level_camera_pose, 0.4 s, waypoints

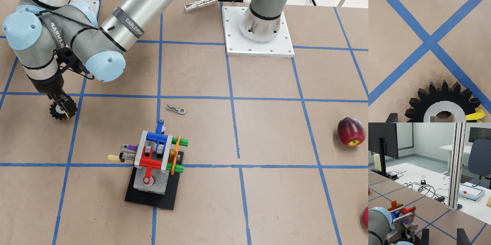R -407 345 501, 62 27 -73, -75 -5 -66, 29. L -319 772 484, 0 100 0, 75 0 -67, 88. Camera 799, 6 87 50, 100 -6 0
R398586375562527427425495434029 L420693371500600500575500433088

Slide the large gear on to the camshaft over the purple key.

R398586375563527427425495434029 L420696371500600500575500433087
